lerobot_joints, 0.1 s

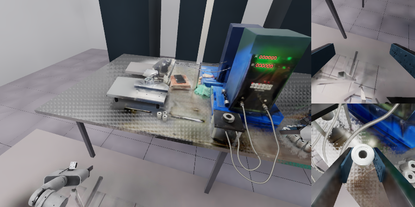R joints -68 31 105 -65 83 84 -56, 568 -638 118, 61 35 -71, 50 -87 0, 30. L joints -81 -91 105 -99 19 45 -23, 516 409 -135, 74 0 -68, 1 -100 1, 94. Torso joints 255. Base. Camera 55 2 646, 81 0 -58, 0 -100 1
{"right_j1.pos": -67.7, "right_j2.pos": 31.0, "right_j3.pos": 105.3, "right_j4.pos": -64.9, "right_j5.pos": 82.9, "right_j6.pos": 84.2, "right_j7.pos": -56.2, "right_grip.pos": 32, "left_j1.pos": -80.7, "left_j2.pos": -90.7, "left_j3.pos": 105.2, "left_j4.pos": -98.7, "left_j5.pos": 18.9, "left_j6.pos": 44.6, "left_j7.pos": -22.7, "left_grip.pos": 100, "t1.pos": 255.0, "forward.pos": 0.0, "left.pos": 0.0, "turn_left.pos": 0.0}

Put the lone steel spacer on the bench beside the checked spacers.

{"right_j1.pos": -67.4, "right_j2.pos": 30.2, "right_j3.pos": 105.6, "right_j4.pos": -65.4, "right_j5.pos": 83.1, "right_j6.pos": 84.8, "right_j7.pos": -55.8, "right_grip.pos": 0, "left_j1.pos": -80.7, "left_j2.pos": -90.7, "left_j3.pos": 105.2, "left_j4.pos": -98.7, "left_j5.pos": 18.9, "left_j6.pos": 44.6, "left_j7.pos": -22.7, "left_grip.pos": 100, "t1.pos": 255.0, "forward.pos": 0.0, "left.pos": 0.0, "turn_left.pos": 0.0}
